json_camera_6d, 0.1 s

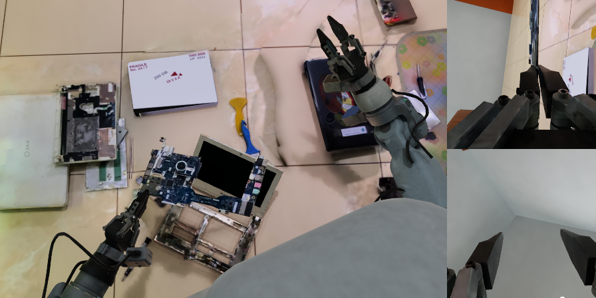R 212 -254 832, -62 -73 -28, -51 64 -57, 59. L -162 95 839, 43 -80 43, 14 53 84, 5. Camera 1202, 0 -27 -96
{"right": {"position": [0.212, -0.254, 0.832], "rotation": [-0.598, 0.217, 0.772, -0.506, 0.645, -0.573], "gripper": 0.059}, "left": {"position": [-0.162, 0.095, 0.839], "rotation": [0.893, 0.298, -0.337, 0.141, 0.526, 0.838], "gripper": 0.005}}

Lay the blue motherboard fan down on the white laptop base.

{"right": {"position": [0.226, -0.262, 0.842], "rotation": [-0.563, 0.240, 0.791, -0.542, 0.615, -0.573], "gripper": 0.060}, "left": {"position": [-0.170, 0.124, 0.866], "rotation": [0.892, 0.316, -0.324, 0.113, 0.538, 0.835], "gripper": 0.000}}
